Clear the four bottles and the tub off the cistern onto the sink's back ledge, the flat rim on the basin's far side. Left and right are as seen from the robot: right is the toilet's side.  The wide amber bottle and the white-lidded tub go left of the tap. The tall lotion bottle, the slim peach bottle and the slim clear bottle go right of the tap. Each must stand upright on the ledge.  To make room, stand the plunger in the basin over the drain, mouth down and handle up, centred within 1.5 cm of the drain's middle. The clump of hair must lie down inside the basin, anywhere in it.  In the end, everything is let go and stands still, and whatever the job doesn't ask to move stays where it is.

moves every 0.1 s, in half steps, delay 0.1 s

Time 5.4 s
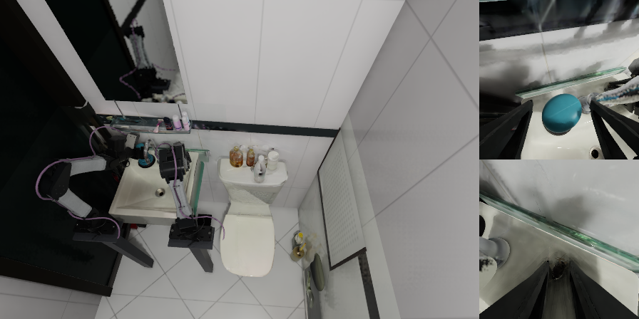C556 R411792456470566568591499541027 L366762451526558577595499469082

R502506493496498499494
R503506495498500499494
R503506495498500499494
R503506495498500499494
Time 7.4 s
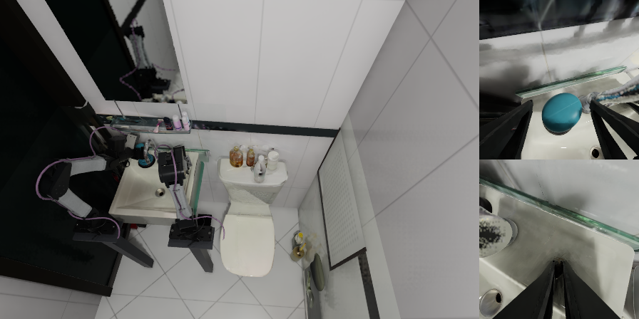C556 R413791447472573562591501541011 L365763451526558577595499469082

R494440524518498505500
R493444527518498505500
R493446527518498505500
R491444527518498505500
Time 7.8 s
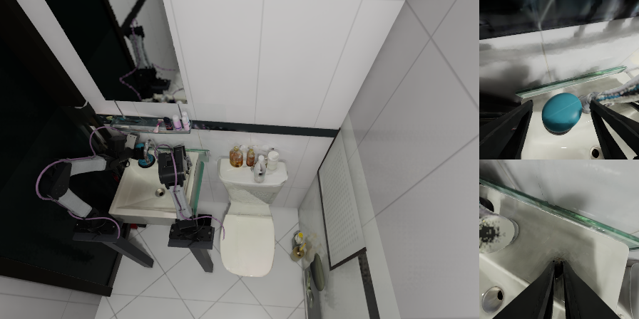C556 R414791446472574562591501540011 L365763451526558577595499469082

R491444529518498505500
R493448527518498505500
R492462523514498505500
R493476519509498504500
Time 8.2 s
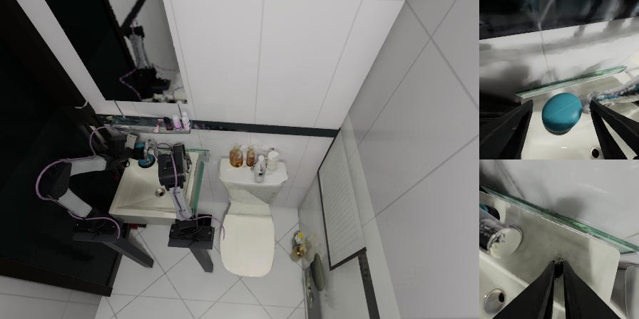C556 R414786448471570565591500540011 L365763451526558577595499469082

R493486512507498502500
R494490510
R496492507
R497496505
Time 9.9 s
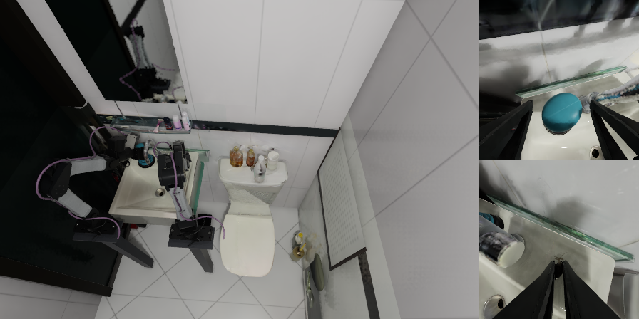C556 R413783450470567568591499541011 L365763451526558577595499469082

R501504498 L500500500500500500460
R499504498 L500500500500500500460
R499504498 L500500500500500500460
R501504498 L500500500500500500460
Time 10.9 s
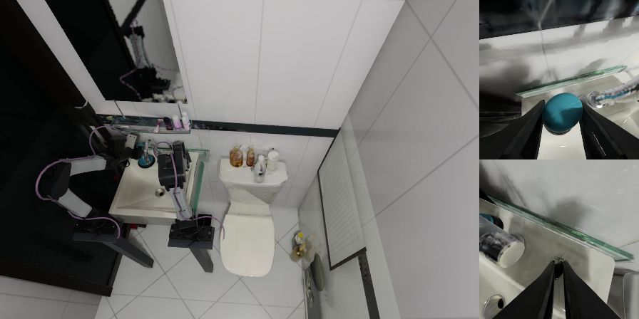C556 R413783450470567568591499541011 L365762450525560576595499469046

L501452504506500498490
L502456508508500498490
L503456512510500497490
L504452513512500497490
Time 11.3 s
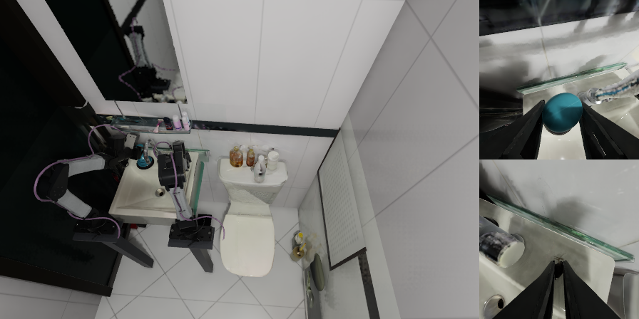C556 R413783450470567568591499541011 L365762449525562574595500469046

L504452513512500497490
L503456512512500497490
L502468508508500498490
L501486504
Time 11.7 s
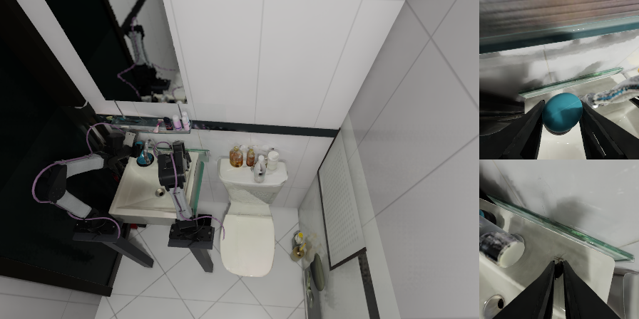C556 R413783450470567568591499541011 L365757450526559577595500469046

hold
L500504500
L500504500
hold
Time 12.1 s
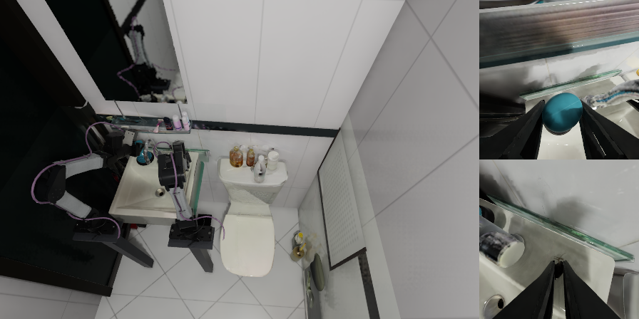C556 R413783450470567568591499541011 L365756451526558577595500468046

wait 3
L501504481500504500490
L503504464500506500490
L506504430500512500490
L507506405498516501490
L514512384498522501490
L516518377496524501490
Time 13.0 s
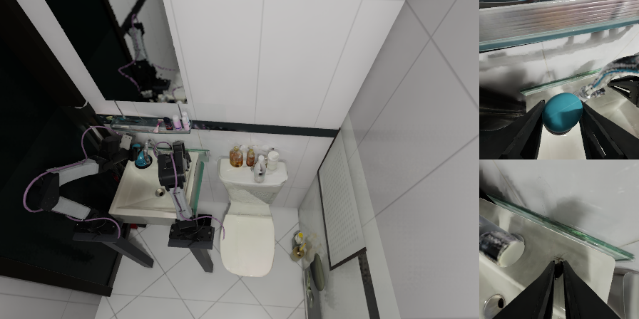C556 R413783450470567568591499541011 L365754442529556578594500465046

L518536383494524502490
L519550395492522502490
L530564415492520502490
L538572427492520502490
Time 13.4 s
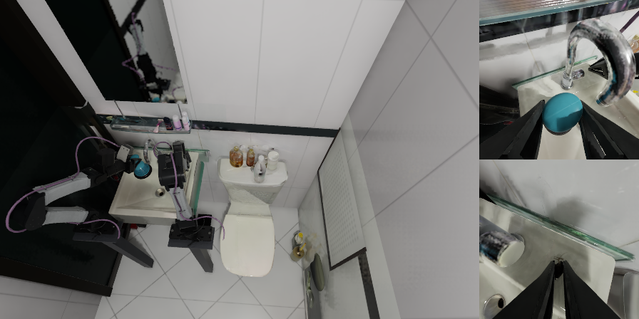C556 R413783450470567568591499541011 L368755425538555574589500454046

L555570443494518502490
L564562455498516499490
L569552464501512496490
L562546468501510496490
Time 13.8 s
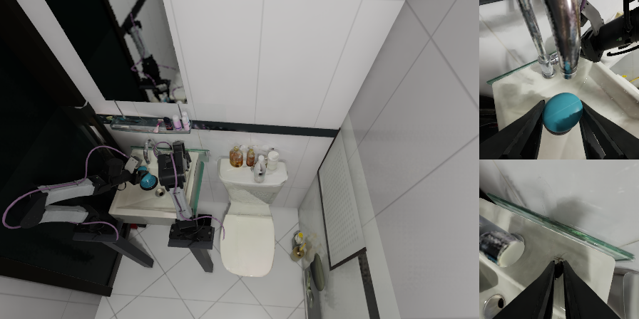C556 R413783450470567568591499541011 L378766415547560565581501442046

L546544477502504493490
L533546485504500493490
L514548492503496495490
L505544496503496495490
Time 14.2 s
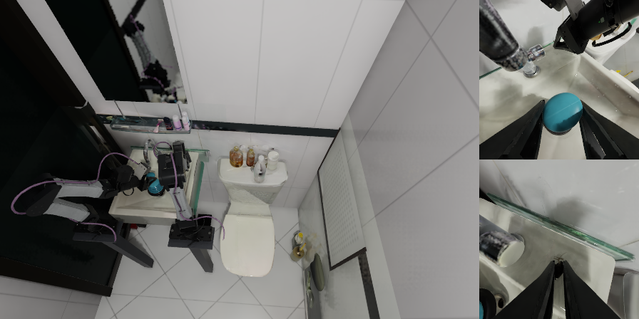C556 R413783450470567568591499541011 L386774410551560562577501436046

L501524502504496493490
L498512501504496493490
L497506497503496495490
L495508495
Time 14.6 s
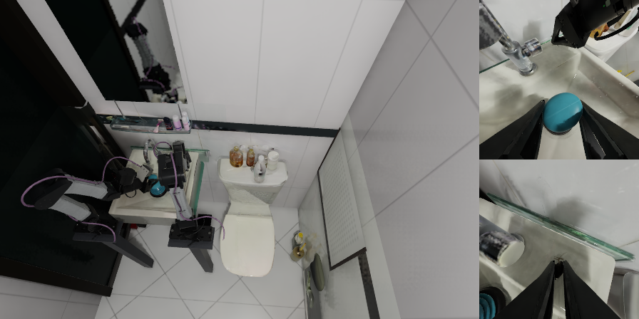C556 R413783450470567568591499541011 L388777411551558563577501437046

L492520494
L492528492
L492530492
L494524493
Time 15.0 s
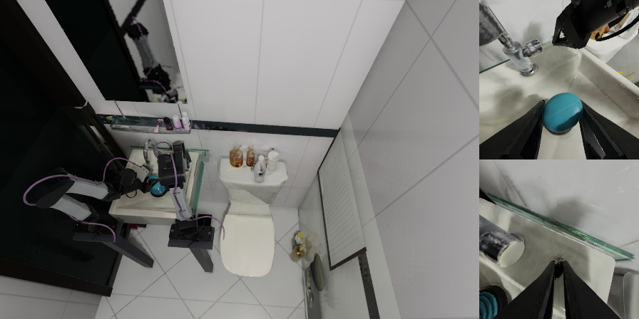C556 R413783450470567568591499541011 L387778411551558564578501437046

L496514495
L496512495
L495512495
L495512495
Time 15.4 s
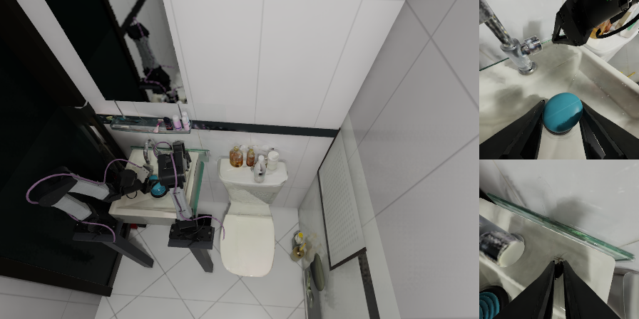C556 R413783450470567568591499541011 L387779411551557564578500437046

L495512495
L495512495
L495512495
L495512495
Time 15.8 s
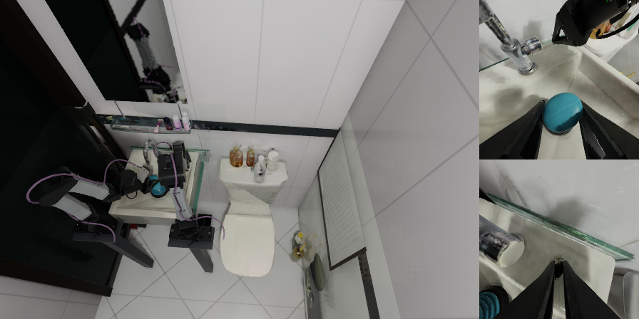C556 R413783450470567568591499541011 L387779411551557564578500438046

L495512495496498501540
L495512495496498501540
L494514493496500501538
L492512494497500503507
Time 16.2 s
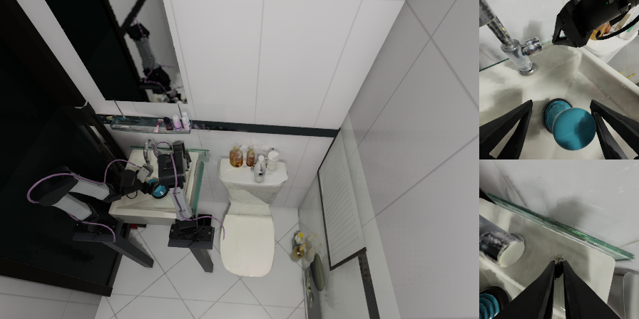C556 R413783450470567568591499541011 L388779411552556565578500438085

L492512494
L496508495
L497506497
L497504497
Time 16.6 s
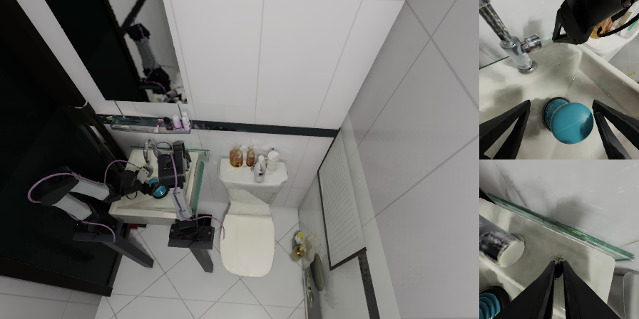C556 R413783450470567568591499541011 L387780410551557564578500438089

R498500484500492500500 L492498492
R495500466501484502500 L488490485
R488498447502474501500 L479474477
R482484443507468504500 L474458474500498500500
R474470445514462506500 L461446471498496501500
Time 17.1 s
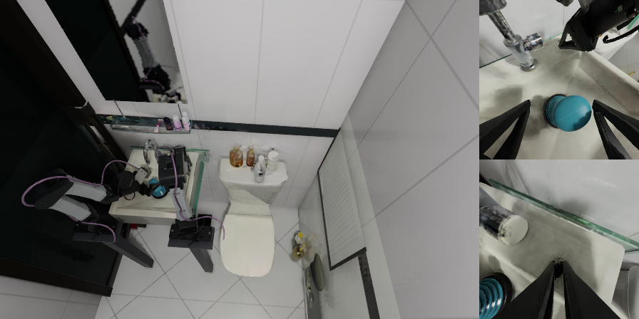C556 R413788443467571563589501546011 L385778408551557564578500438089

R471466446516460506500 L450448468493492506500
R472468443514458506500 L430444472489486511500
R471472440514458506500 L416442480483482515500
R474472437512458507500 L405430493480478516500
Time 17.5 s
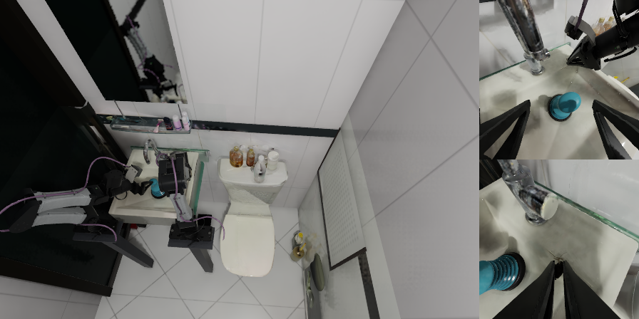C556 R411786433456569558580501560011 L379765405551553567580498441089

R476474430510458508500 L399424497480476516500
R477472432510458508500 L397430489478478517500
R480474429508460508500 L397436481480482516500
R478482434506462507500 L398434476481486514493
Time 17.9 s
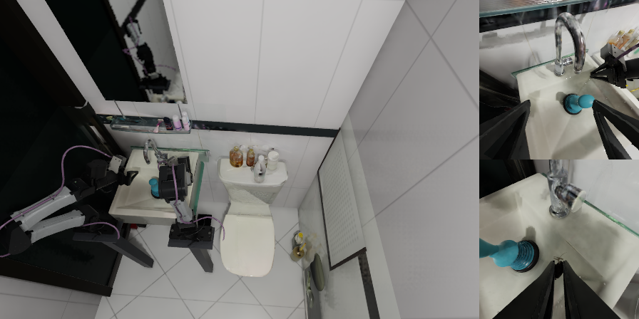C556 R410784423446565553569500572011 L363749408537557573590498456089

R477488438504464507500 L401430473484488511493
R471502454502468506500 L405422472488490508492
R468512465502472506500 L413418470489492507500
R460528490502480506500 L417416471491494505495
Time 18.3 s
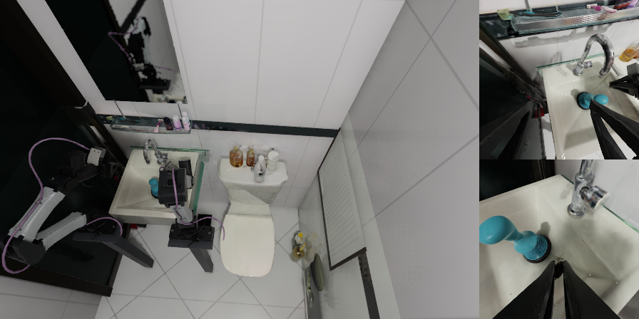C556 R408783416438564546559499581011 L344735408522561576596499472080

R454546506499486504500 L422418472491496505500
R444552522502490506500 L427420475490498503494
R443544541506494507500 L433418477490500503500
R444530559512498507500 L442420479492504500500
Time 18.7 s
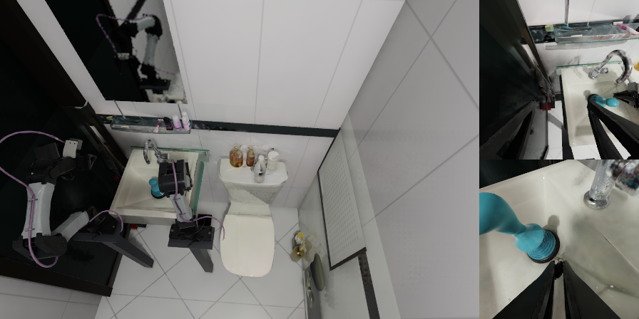C556 R402793414435566538553503585011 L326720407509563577599501487073

R445524565514502506500 L451424480494504500500
R451522557514502505500 L463434479496506499500
R456524545509502504500 L472440481498506499500
R465522539507502504500 L481448483499506498500
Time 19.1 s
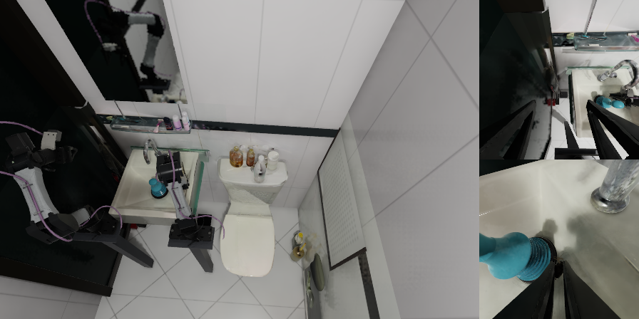C556 R395800420434564539552501586011 L312708406502566575600502495072

R469518531505502505500 L486454485499506498500
R474514526505502503500 L496464487499506498500
R479510520 L501468489501506498500
R483504515 L512478490501508498500
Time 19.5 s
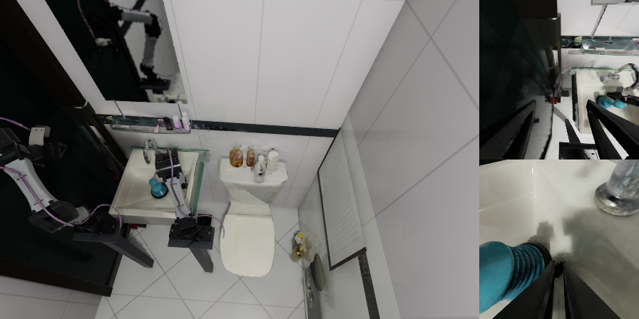C556 R391804424434564540553500585011 L306703406501568574600501498072

R489502511 L518482489504508499500
R489500507 L521484492504508499500
R489500507 L517486493504508499500
R491502505 L517484493504508499500
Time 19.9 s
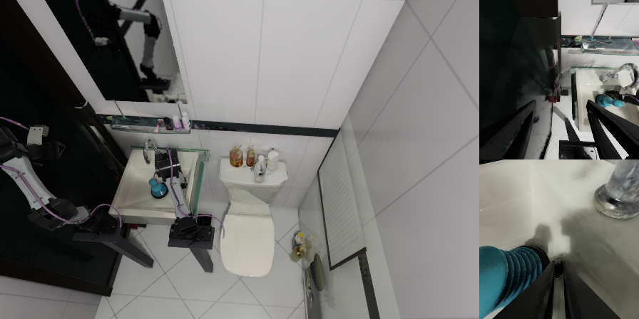C556 R391805425434563542553499585011 L305702406502568573600500498072

R491502505 L515484494504508501500
R492502502 L513488496504506499500
R494500502 L510494497
L505496496
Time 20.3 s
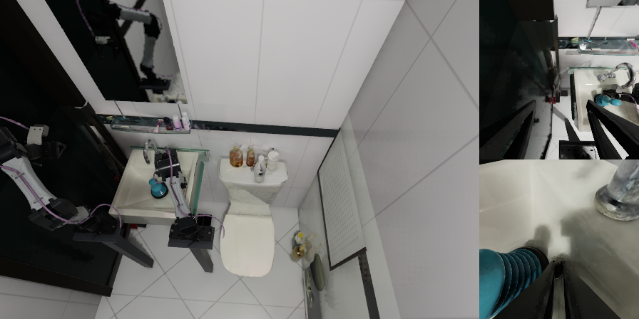C556 R390805425434563542553500585011 L307701405504568574600500495072

L501496498
hold
hold
hold
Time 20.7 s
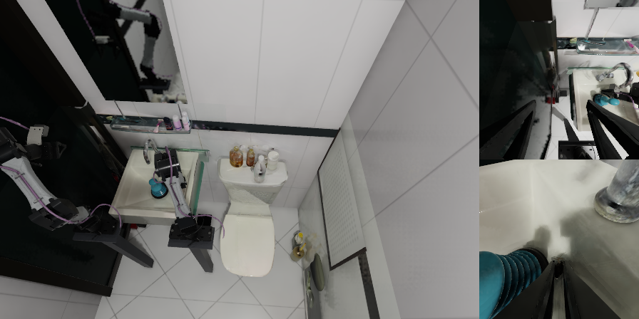C556 R389805426434562542553499585011 L307700405505567574600499494072

R499500498500500500514
R499500498500500500510
hold
R505502503
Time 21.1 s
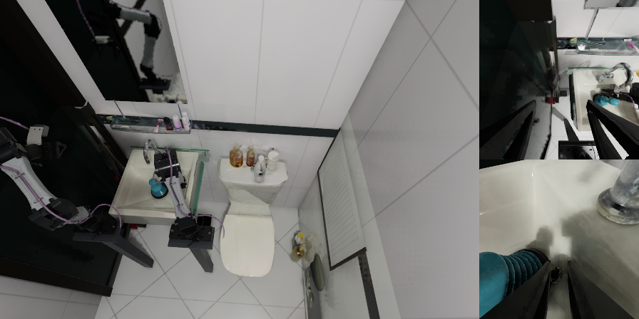C556 R389804425433562541552500585022 L307700405505567574600499494072

R504502501
R504502501
R504502501
R510492497
R515480494
R527460486
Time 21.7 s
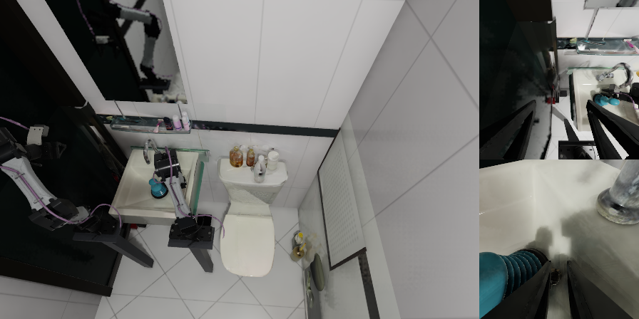C556 R389805425433562541552500585022 L308700405505567574600499494072

R535440478
R552428484503504503500
R560430484503508503500
R575442486502518506500
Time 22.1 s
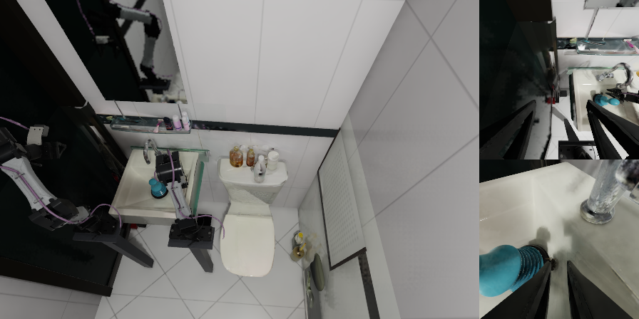C556 R396797424436562545557498582022 L308700405505567574600499494072

R586448489500526506500
R599448500503536510500
R610448507505544511500
R617454511508548512500
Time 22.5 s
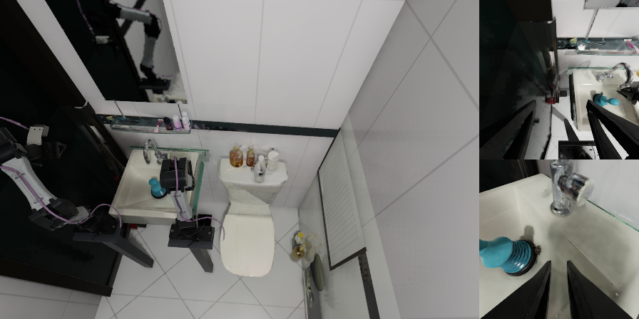C556 R412789425444560558571498571022 L308700405505567574600499494072

R620458515510550512500
R626460519513552511507
R626458521517552508507
R629456523519554507509
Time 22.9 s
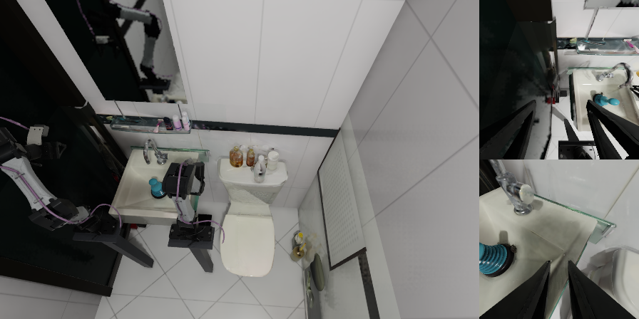C556 R433785427461556573588501547026 L308700405505567574600499494072

R631456524520554505505
R633456523521554502507
R633458523521554502505
R635462523521554500508
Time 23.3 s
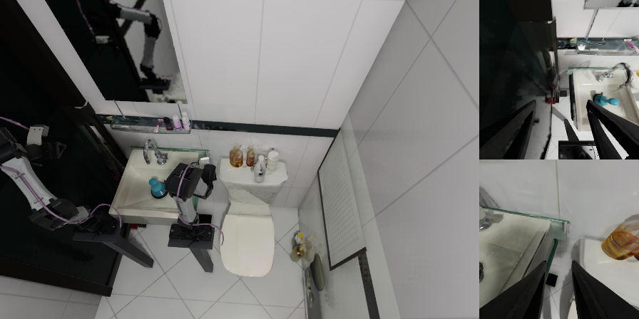C556 R454781430484549586598500518036 L308700405505567574600499494072

R637466524519556501505
R643458529522556496507
R645454530524558496505
R642454525523556494500
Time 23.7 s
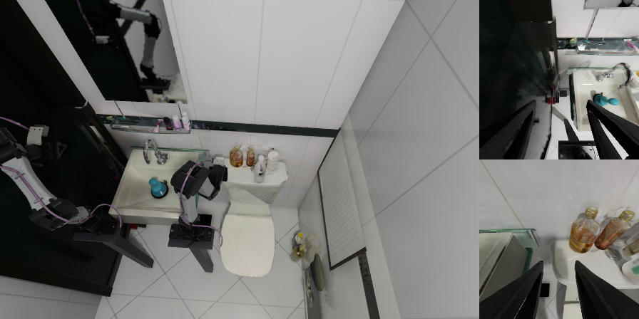C556 R475779432510544589599500489045 L308700405505567574600499494072

R636456519521554494500
R624462522519548493500
R616468528517544493500
R595478536513532494500
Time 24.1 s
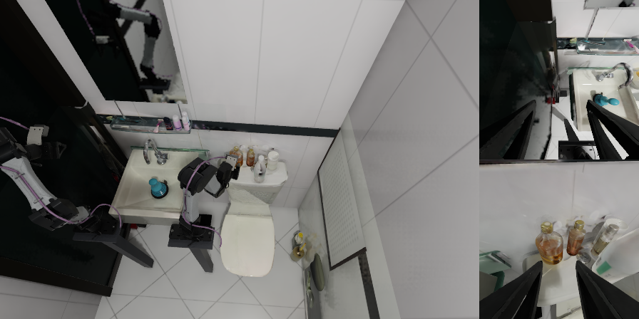C556 R495775436534537587593500463046 L308700405505567574600499494072

R578486541509524495500
R555490535507516496500
R539494529505510496500
R523496514504506499500
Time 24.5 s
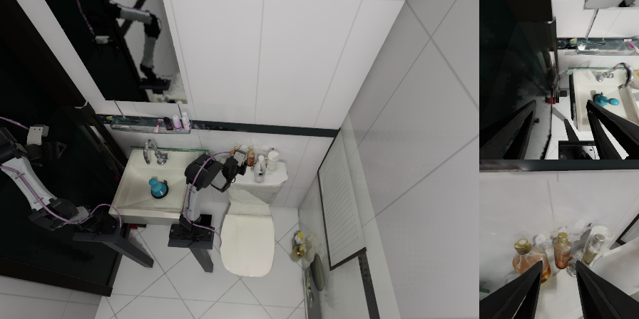C556 R506775442544533583588500453046 L308700405505567574600499494072

R516494506
R511490503
R509488504
R509488504
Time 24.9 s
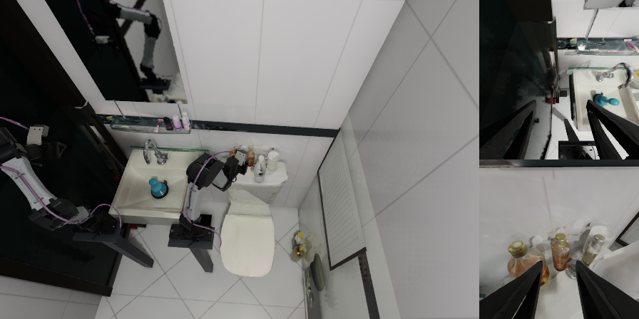C556 R507775443545533583588500452046 L308700405505567574600499494072

R509488504
R507490502
R506494500
R504496499
R502496499
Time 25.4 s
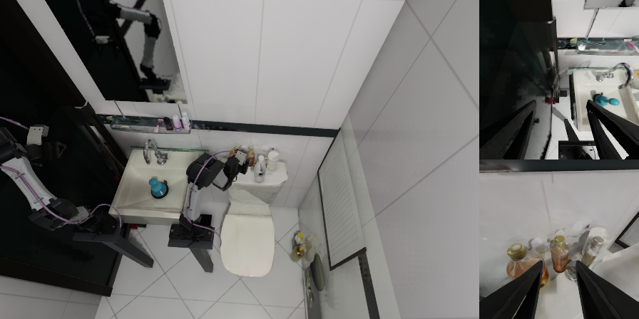C556 R508775444546532583587500451046 L307700405505567574600499494072

hold
R501496502
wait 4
R513506523
R522514544
R522516542
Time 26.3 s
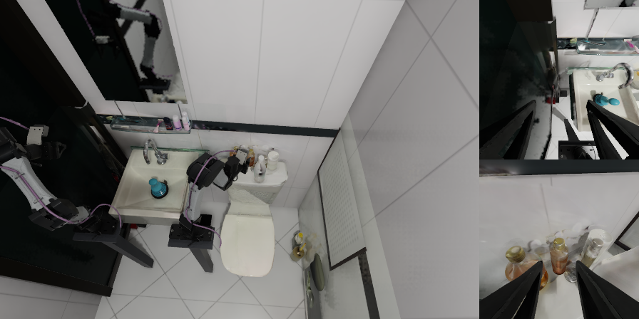C556 R509774446546530583587500451046 L307700405505567574600499494072

R518528535
R512532528493500504500
R515532531493500504500
R506532521493500504500
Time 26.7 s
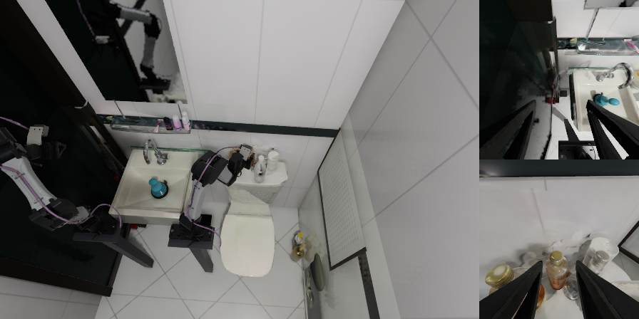C556 R514774452548528584587500451046 L307700405505567574600499494072

R500532516491500505500
R498532515491498505500
R498528517493498504500
R498528517493498504500
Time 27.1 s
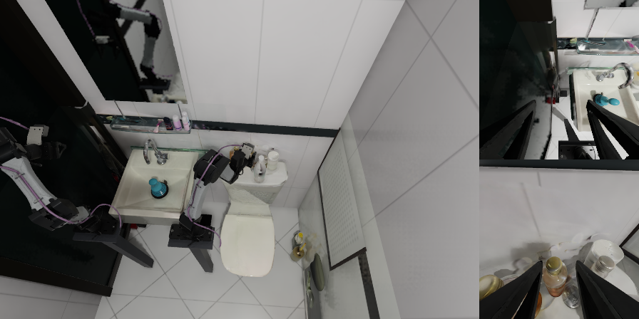C556 R517776455548528583587500450046 L307700405505567574600499494072

R495528512493498504500
R495528514493498504500
R494528514493498504500
R494528514493498504500
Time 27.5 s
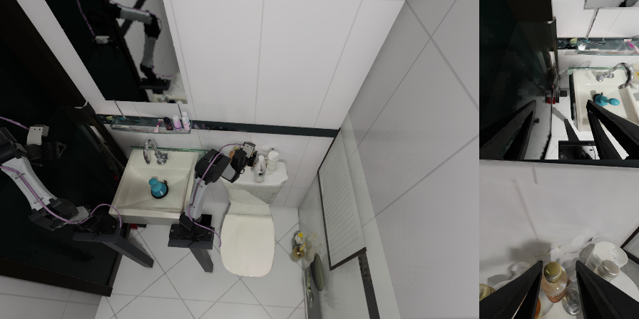C556 R518776457548528583586500450046 L307700405505567574600499494072

R490526509493498504500
R488526503493498504500
R488524501493498504500
R488524501493498504500
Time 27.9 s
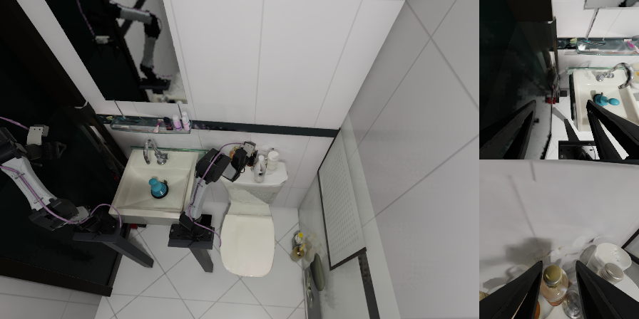C556 R519777459548528583586500450046 L307700405505567574600499494072

R488524501493498504500
R490522501495498504500
R494514502
R498506501
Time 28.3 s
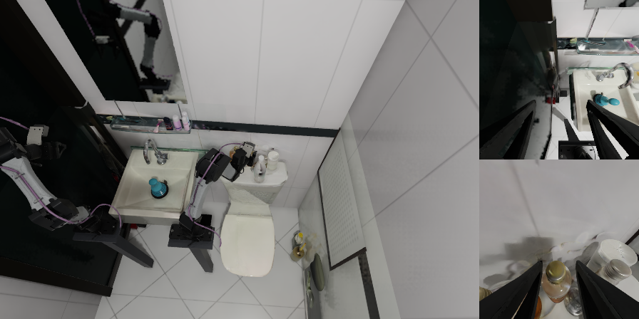C556 R517779459547531583587500450046 L307700405505567574600499494072

hold
hold
R501496502
R501496502
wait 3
R500498500500500500460
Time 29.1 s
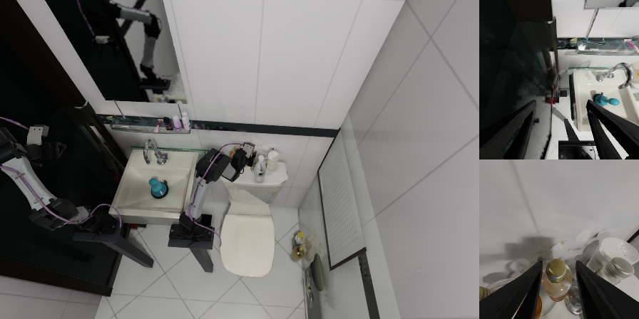C556 R517780459547532582587500450046 L307700405505567574600499494072

R500498500500500500460
R500498500500500500476
R500498500500500500476
R500498500500500500476
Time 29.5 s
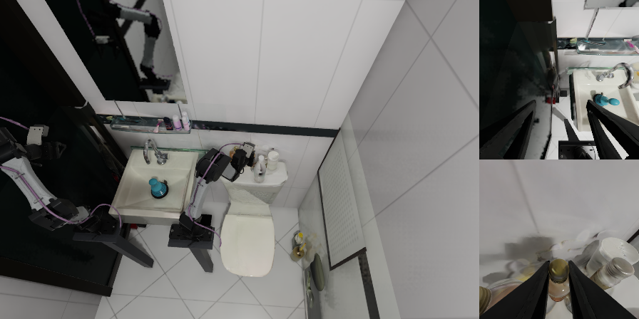C556 R517780459547532582587500450025 L307700405505567574600499494072

R500484500
R500470500
R500444500
R499416498
R500418500
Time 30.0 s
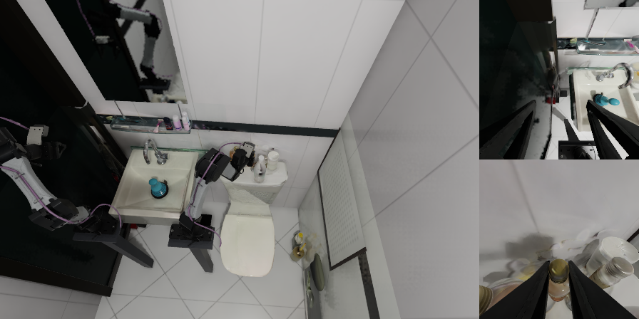C556 R517780458547535581587500450025 L307700405505567574600499494072

R503424503507500494490
R504442505509500493490
R504456505509500493490
R504454505509500493490
